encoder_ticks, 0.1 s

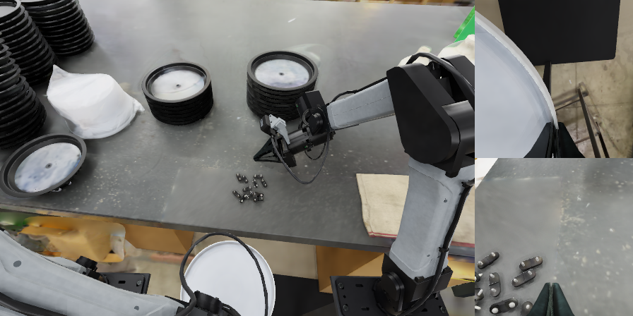R joints 17 117 64 -19 -60 -61, 325 -50 55, -10 87 -47, 99 5 -13, 2. L joints -107 95 53 -46 0 -7, -81 37 32, -1 -3 -100, -99 17 1, 4. Camera -68 -8 577, 60 2 -80, 2 -100 -2
2239,3377,2776,1828,1363,1352,2,833,3133,2656,1521,2050,1966,4

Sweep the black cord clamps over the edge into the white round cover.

2266,3490,2845,1838,1291,1216,0,841,3279,2641,1649,2043,1958,0
